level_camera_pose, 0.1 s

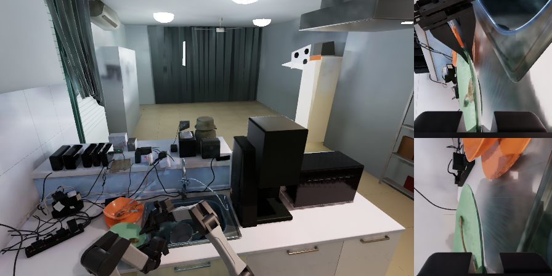R -355 915 871, -92 36 -16, 32 92 22, 3. L -375 910 758, -60 34 73, 21 94 -26, 4. Camera 992, 0 38 93, 100 0 0
R411729468408536484532592522003 L406727439440534573521594474004

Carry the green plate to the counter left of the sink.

R408730464411537474532592522000 L402729436435535568523594474000
